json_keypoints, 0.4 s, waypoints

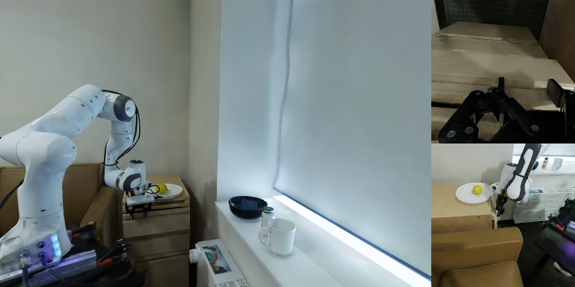R 504 263 121, 12 18 -98, -85 53 0, 60. Camera -207 -846 709, 78 61 -13, 62 -79 0
{"arm": {"points": [490.1, 242.1, 238.7, 537.8, 242.2, 121.6, 470.0, 284.4, 121.2]}}

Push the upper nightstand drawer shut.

{"arm": {"points": [515.1, 269.5, 228.9, 561.6, 268.4, 111.4, 495.6, 312.7, 111.6]}}
